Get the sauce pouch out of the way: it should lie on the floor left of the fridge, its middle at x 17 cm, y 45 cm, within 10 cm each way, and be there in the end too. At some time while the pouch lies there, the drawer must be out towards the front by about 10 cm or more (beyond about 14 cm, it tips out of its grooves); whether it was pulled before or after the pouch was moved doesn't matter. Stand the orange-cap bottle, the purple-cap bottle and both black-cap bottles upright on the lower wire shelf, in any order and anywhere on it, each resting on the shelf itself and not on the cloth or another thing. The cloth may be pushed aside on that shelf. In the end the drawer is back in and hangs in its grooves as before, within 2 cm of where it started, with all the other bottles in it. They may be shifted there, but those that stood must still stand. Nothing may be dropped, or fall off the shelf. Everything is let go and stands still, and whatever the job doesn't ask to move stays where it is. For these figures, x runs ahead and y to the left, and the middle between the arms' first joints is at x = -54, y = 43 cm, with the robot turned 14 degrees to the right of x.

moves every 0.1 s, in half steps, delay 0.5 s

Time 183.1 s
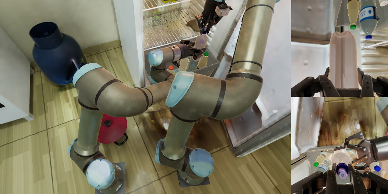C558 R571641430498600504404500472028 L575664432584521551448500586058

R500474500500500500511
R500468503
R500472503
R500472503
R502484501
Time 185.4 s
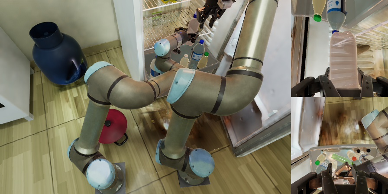C558 R570634430498600504404500472046 L566663471561522576422500562057

L490500510
hold
hold
hold
L500504500
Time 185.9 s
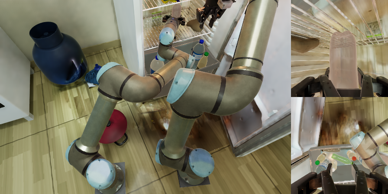C558 R570634430498600504404500472046 L545663505526521594404500526057

L500516500
L500522500
L500520500
L500508500
L500504500
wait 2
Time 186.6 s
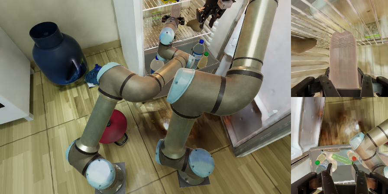C558 R570634430498600504404500472046 L544664505525521595403500525057

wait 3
L500502500500500500530
L500502500500500500530
L500500500500500500530
L500500500500500500524
L500500500500500500511
hold
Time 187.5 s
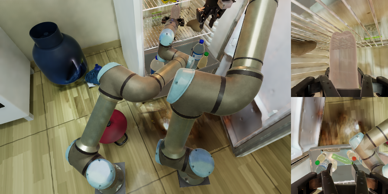C558 R570634430498600504404500472046 L544666505525521595403500525057

hold
L501498496
L505492481500504500500
L507484458500510500500
L508468433500516500500
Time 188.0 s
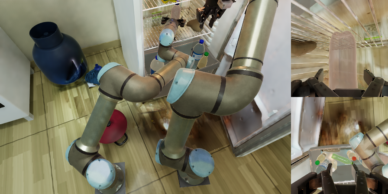C558 R570634430498600504404500472046 L544666505525521595403500525087

L508462410500518500500
L506460389500520500500
L502460368501524498500
L496464351501526498500
L488470335500528500500
L479476323500528500500
L471482317500530500500
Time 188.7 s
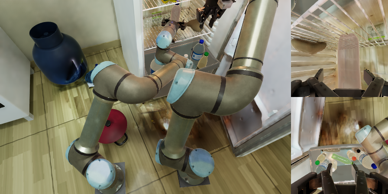C558 R570634430498600504404500472046 L546663492533522592406500534087

L463492314501530498500
L459498316503528500500
L455508325503526500500
L455512338501522498500
L455516358501520498500
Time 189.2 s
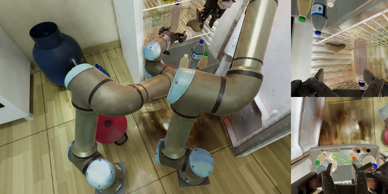C558 R570634430498600504404500472046 L544657457552522582415500553087

L462514381501516498500
L469510411502514501500
L482506444500508500500
L491500476
L498498493
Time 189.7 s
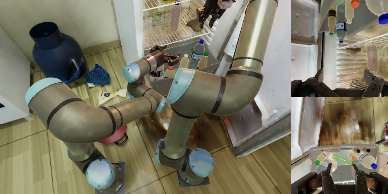C558 R570634430498600504404500472046 L535659420567522571427500569087

L498496499
L498496499
L498496499
hold
hold
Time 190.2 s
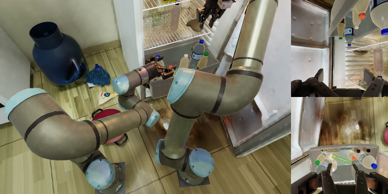C558 R570634430498600504404500472046 L529662401573521565434500575087

hold
R498508506500498500500
R490536520500492500500
R477576543502484501500
R462618559502476501500
R449648564503470502500
R435674559503464502500
R425690546503462502500
R417696530503462502500
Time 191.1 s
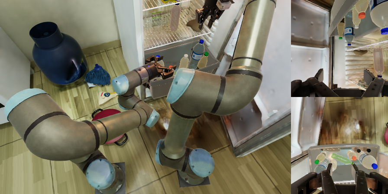C558 R570635431498600504404500471046 L529661401573521565434500575087

R416688511503464502500
R420672497503466502500
R429648484502470501500
R446612479503478500500
R465570483502486501500
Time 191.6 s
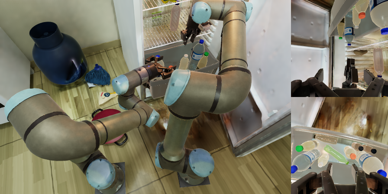C558 R556674445495600506416499446046 L529661401573521565434500575087

R485530493500494500500
R496506499
hold
hold
hold
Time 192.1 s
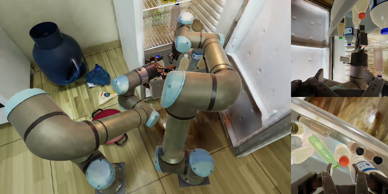C558 R541707444493600507430500429046 L529661401573521565434500575087

R499526502
R498574503
R496596502
R497562500
R498520499
hold
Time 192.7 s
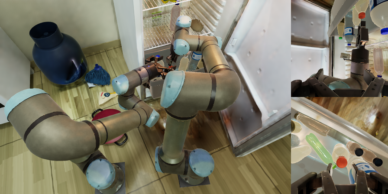C558 R539711443493600506432500427046 L529661401573521565434500575087

hold
hold
R500500500500500500460
R500500500500500500460
R500500500500500500460
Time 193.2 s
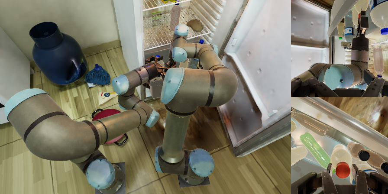C558 R538723443493600506432500427046 L529661401573521565434500575087

R500500500500500500467
R500500500500500500467
R500500500500500500467
R502488501
R509456504500504500490
R520406507500510500490
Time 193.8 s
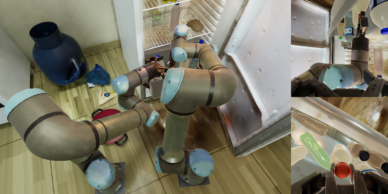C558 R538723443493600506432500427033 L529661401573521565434500575087

R531354506501516498490
R535316494500518500490
R537290478500520500490
R537274458500522500490
R532274434501522498490
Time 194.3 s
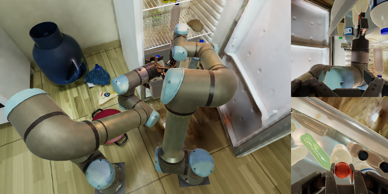C558 R539719443493600506431499428033 L529661401573521565434500575087

R527282418501522498490
R520302407500520500490
R513332410500518500490
R508374420500514500490
R504420445501508498490
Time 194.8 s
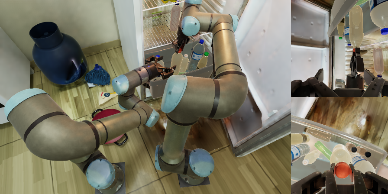C558 R546681440494600506422498438033 L529661401573521565434500575087

R504464475
R502488494
R501494498
R501496498
R501496498
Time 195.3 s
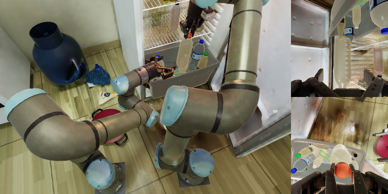C558 R550638420495600506413498450033 L529661401573521565434500575087

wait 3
L529500527
L597508584500494500500
L660522630500492500500
L653532616500492500500
L582522560
L523510515
hold
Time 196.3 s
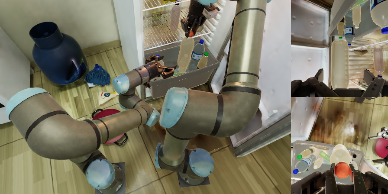C558 R550636418495600506413499451033 L530661402573521565434500575087

hold
hold
L500500500500500500460
L500500500500500500460
L500500500500500500460
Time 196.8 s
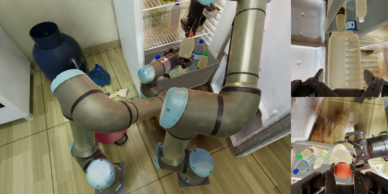C558 R550635418496600506413499451033 L554665421570521568431500572087

L500500500500500500460
L500500500500500500460
L500500500500500500460
R500500500500500500514 L500500500500500500460
R500498500500500500512
R500486500500500500512
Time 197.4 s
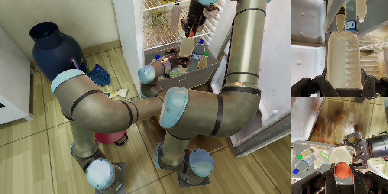C558 R550635418496600506413499451033 L554665421570521568431500572067

R500476500499500502506
R499472502
R500474503
R500474503
R500484503
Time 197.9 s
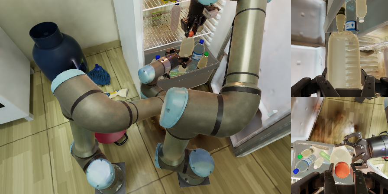C558 R550635418496600506413499451039 L554665421570521568431500572067

hold
R502506501
R500506500
R500506500
hold
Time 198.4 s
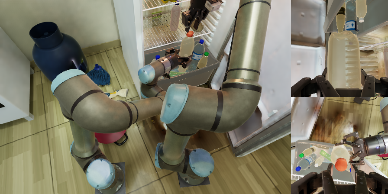C558 R550628418495600506413499451045 L554665421570521568431500572067

hold
L499498514500496500490
L493496555500486500490
L483496615499470502490
L466496667497456500490
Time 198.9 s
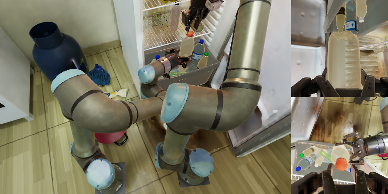C558 R550628418495600506413498451045 L554665421570521568431500572067

L445494697497446500490
L426496710497440500490
L407496708499436502490
L393500693500438500490
L387500668502442501490
L394504636502450501490
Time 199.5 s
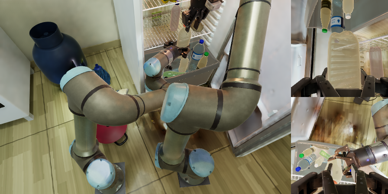C558 R550628418495600506413498451045 L550664443555522580418500557067

L413502597502460501490
L442504559500474500490
L473504525500488500490
L492504507
hold
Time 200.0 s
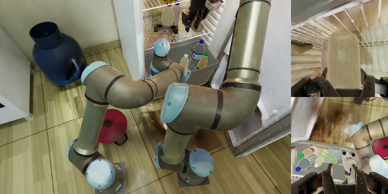C558 R550628418495600506413498451045 L530663483516522596401501516067

hold
hold
L499508502
L500518500
L500522500
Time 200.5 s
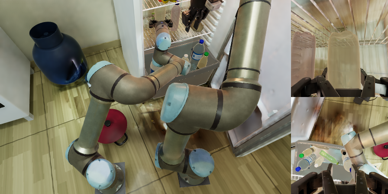C558 R550628418495600506413498451045 L518663496497521598400500497067

L500514500
L500504500
hold
hold
hold
L500500500500500500520
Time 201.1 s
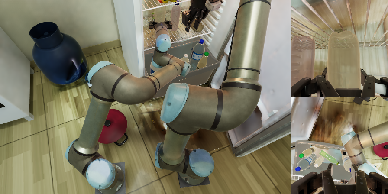C558 R550628418495600506413498451045 L518666497497521598400500497067

L500500500500500500520
L500500500500500500520
L500500500500500500516
hold
hold
hold
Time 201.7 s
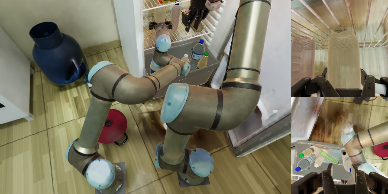C558 R550628418495600506413498451045 L518666497497521598400500497069

L505496494500502500500
L513488477500508500500
L524474448500516500500
L536460417500522500500
L542452389498528499500
L543448362498534499500
L538450338498538499500
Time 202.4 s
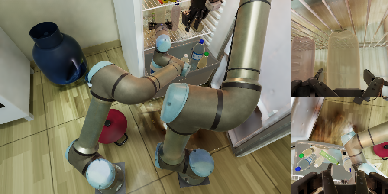C558 R550628418495600506413498451045 L518666496498521598400500498087

L532456316500542500500
L523466301500544500500
L512478290500546500500
L501490284500544500500
L490504286501544498500
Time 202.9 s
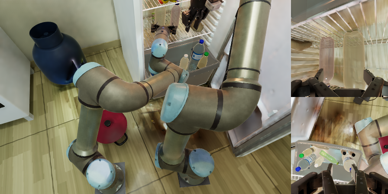C558 R550628418495600506413498451045 L526657473518522596402500518087

L481512297501542498500
L475522312501538498500
L472526335503532500500
L473530364503526500500
L476524399503520500500
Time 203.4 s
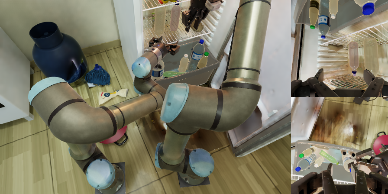C558 R550628418495600506413498451045 L530652427550523584414500551087

L486516436500514500500
L493506472500506500500
L500502493
hold
hold
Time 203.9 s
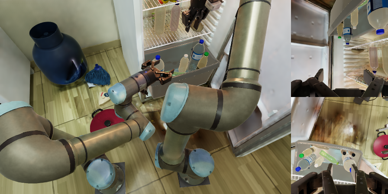C558 R550628418495600506413498451045 L524657388570521568430500572087

hold
hold
R501508506
R497530520
R494562538
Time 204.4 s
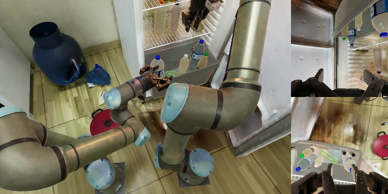C558 R550628418495600506413498451045 L523659383573521565433500575087

R489598554501502498500
R484628561
R477656563
R470674555
R464690543500502500500
R459696527
R457696510500504500500
R456688492
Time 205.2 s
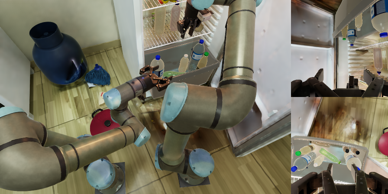C558 R548648428496600507412499452045 L523659383573521565433500575087

R460674477
R463652467500502500500
R468624466
R476590469
R486556479
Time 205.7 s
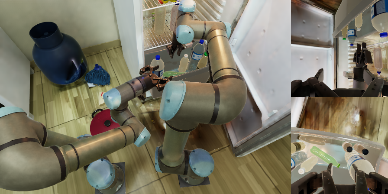C558 R539691435496600507412499453045 L523659383573521565433500575087

R494524491
R498506499
hold
hold
hold
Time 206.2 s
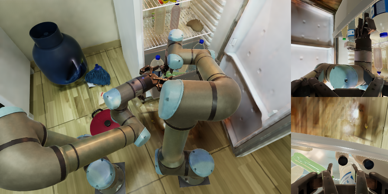C558 R532721428496600507411499454045 L523659383573521565433500575087

R499526504
R497574508
R496594505
R499562502
R500518500
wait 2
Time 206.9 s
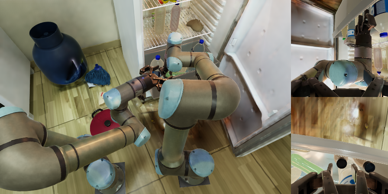C558 R531725428496600507411499454045 L523659383573521565433500575087

hold
R500500500501500498460
R500498500501500498460
R500498500500500500460
R501498498500500500469
R500498500500500500469
